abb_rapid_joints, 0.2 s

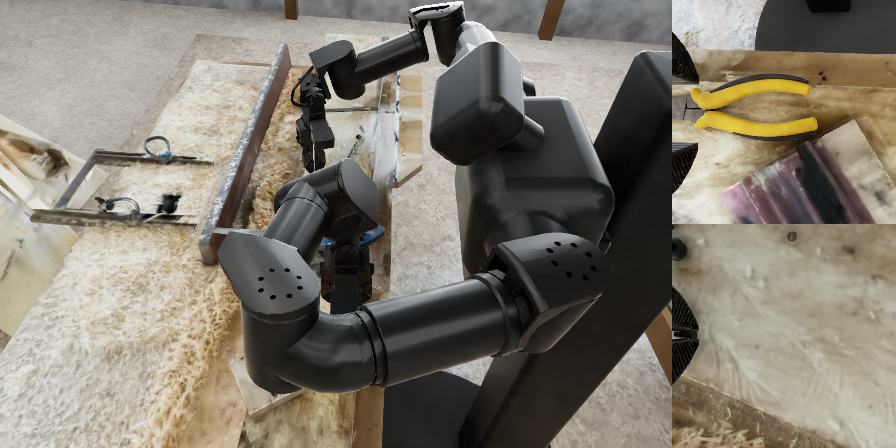R joints -25 -84 39 -104 11 -3 72, 368 -450 16, 1 0 -100, 93 38 1, 5. L joints -103 26 -102 -126 -55 -65 -34, 240 11 84, 1 -18 -98, 100 8 0, 42. Camera 202 581 885, 7 -69 -72, -99 -10 0
T_ROB_R: MoveAbsJ [-24.6,-83.7,39.1,-103.7,11.4,-3.4,72.2], vmax, fine, tool0;
T_ROB_R: g_MoveTo 5.1;
T_ROB_L: MoveAbsJ [-102.8,25.6,-101.7,-125.7,-55.4,-65.4,-33.7], vmax, fine, tool0;
T_ROB_L: g_MoveTo 41.7;

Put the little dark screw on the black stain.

T_ROB_R: MoveAbsJ [-24.4,-83.7,39.3,-104.1,11.6,-3.2,72.1], vmax, fine, tool0;
T_ROB_R: g_MoveTo 0.0;
T_ROB_L: MoveAbsJ [-104.1,35.7,-99.6,-132.5,-58.1,-69.6,-29.8], vmax, fine, tool0;
T_ROB_L: g_MoveTo 42.2;
